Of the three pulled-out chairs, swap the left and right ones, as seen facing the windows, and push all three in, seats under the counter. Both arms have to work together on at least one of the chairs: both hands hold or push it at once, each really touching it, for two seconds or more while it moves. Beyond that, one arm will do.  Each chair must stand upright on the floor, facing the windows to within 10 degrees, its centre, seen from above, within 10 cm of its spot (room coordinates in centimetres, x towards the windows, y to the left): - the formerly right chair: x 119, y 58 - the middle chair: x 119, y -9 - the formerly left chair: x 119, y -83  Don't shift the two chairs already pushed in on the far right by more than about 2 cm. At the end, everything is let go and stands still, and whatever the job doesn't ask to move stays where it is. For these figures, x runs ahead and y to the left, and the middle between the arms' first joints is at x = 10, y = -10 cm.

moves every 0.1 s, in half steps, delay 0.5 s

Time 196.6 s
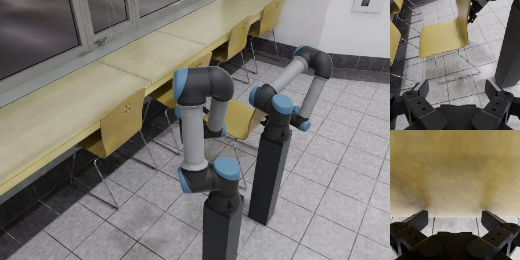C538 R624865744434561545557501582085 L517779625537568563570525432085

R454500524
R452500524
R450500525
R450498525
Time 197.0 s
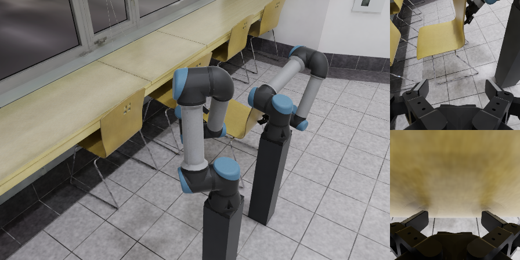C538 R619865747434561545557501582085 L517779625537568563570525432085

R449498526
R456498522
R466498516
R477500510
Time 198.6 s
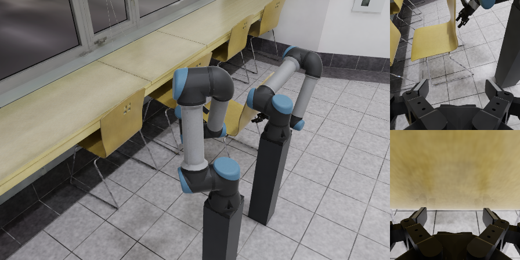C538 R613865750434560545557501582085 L517779625537568563570525432085

R524462479
R524460479
R523464480
R517472486
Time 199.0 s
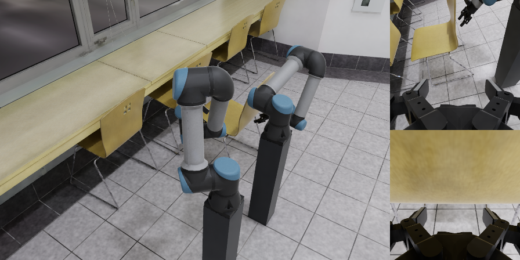C538 R617863747434560545557501582085 L517779625537568563570525432085

R511482491
R506490495
R502494496
R500496497
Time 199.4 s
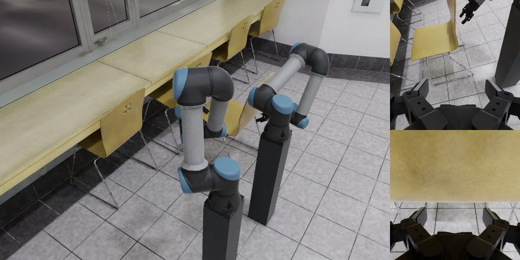C538 R620859745434560545557501582085 L517779625537568563570525432085

hold
hold
hold
hold
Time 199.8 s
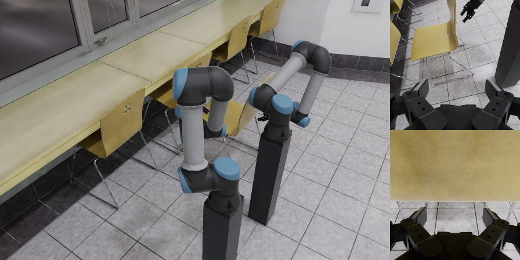C538 R622857744434560545557501582085 L517779625537568563570525432085

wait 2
R503504503
R508510509496502501500
R519518518490504504500
R531530529481506506500
R541538541473508508500
R554544556465510509500
R566546570458512510500
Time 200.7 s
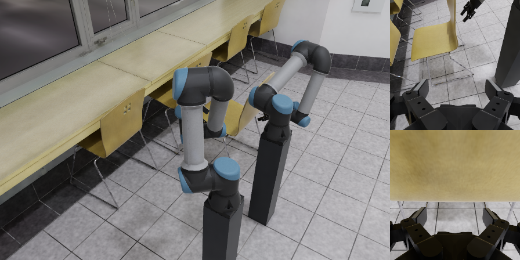C538 R622856744434560545557501582085 L517779625537568563570525432085

R576544585451514511500
R587538597445516510500
R593526610440518510500
R596510620436520508500
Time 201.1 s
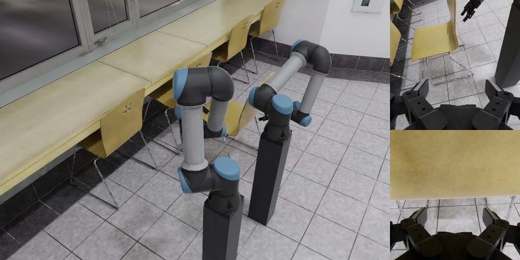C538 R625859747434562542559507581085 L517779625537568563570525432085

R599490629433522505500
R595468634432522504500
R592446637429524501500
R585422638429524498500
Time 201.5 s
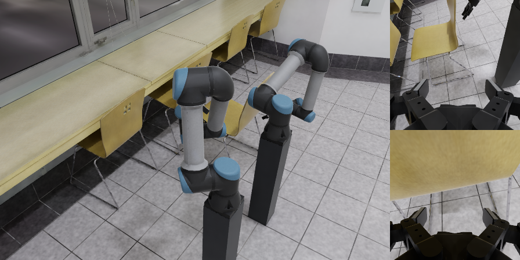C538 R634865756433566534562525574085 L517779625537568563570525432085

R577400634429526495500
R567378629430526492500
R558362622433526490500
R546348611436524487500
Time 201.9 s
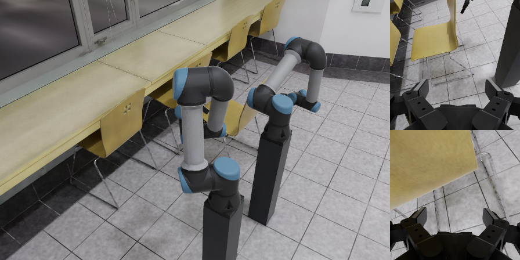C538 R646865770433571520567546559085 L517779625537568563570525432085

R536340599440524486500
R527334586444522485500
R518336572449520484500
R509342559454518484500
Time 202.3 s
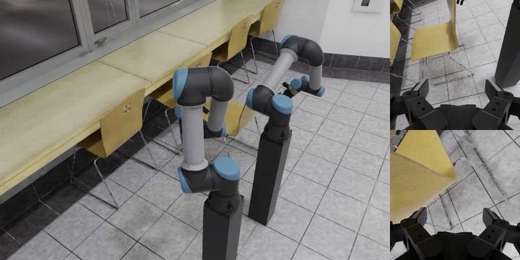C538 R656855786435576505572559535085 L517779625537568563570525432085

R504356547460516484500
R499374535467514486500
R497396527474512488500
R496422520481508490500
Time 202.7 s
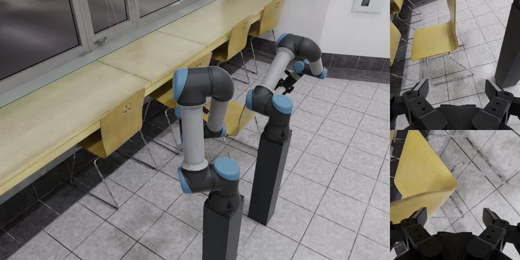C538 R661837798439579491578561512085 L517779625537568563570525432085

R496448514489506494500
R497468508493502495500
R497482505
R498490504
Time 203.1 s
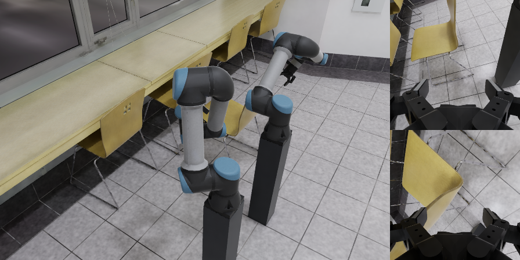C538 R662820804443580481582557496085 L517779625537568563570525432085

R498494504
R498496504
R498498504
hold
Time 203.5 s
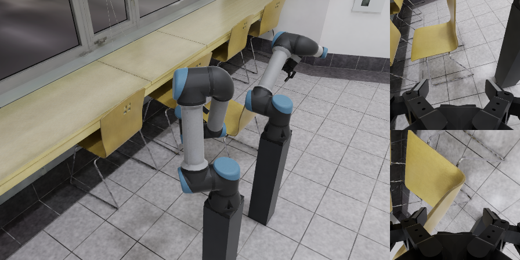C538 R662813805445580478583554490085 L517779625537568563570525432085

hold
hold
hold
hold
